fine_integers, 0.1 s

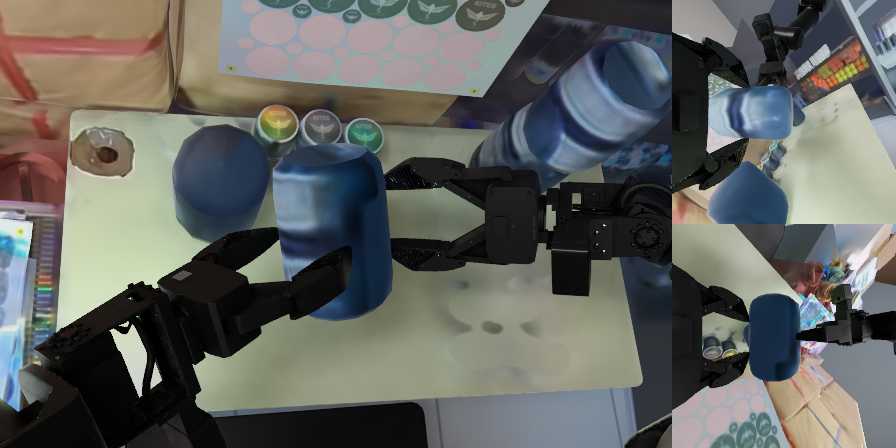R 358 -10 214, 19 83 -53, 80 18 57, 59. L 328 63 238, 53 -79 -30, 41 55 -73, 92. Camera 153 201 844, 29 -24 -93, -8 -97 23
35839,-977,21421,-12678,-21779,-13369,5869,32773,6279,23789,1192,20806,-12231,9240

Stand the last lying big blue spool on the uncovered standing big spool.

37224,3535,26032,-10508,-22593,-15779,5841,34904,8159,27342,2230,18845,-11300,9224
